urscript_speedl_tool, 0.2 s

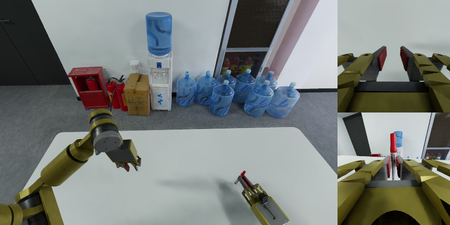R 347 733 336, -36 5 93, 93 1 36, 11. L -159 665 355, 8 99 11, 100 -9 4, 31. Base. Camera 827, 0 68 73, 100 0 0

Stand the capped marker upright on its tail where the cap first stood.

speedl(in_tool([-0.025, 0.073, -0.026, 0.08, -0.07, -0.03]), a=5) # right
rq_move(255) # right
speedl(in_tool([0.000, 0.000, 0.000, 0.00, 0.00, 0.00]), a=5) # left
rq_move(157) # left
set_base([0.000, 0.000, 0.00])
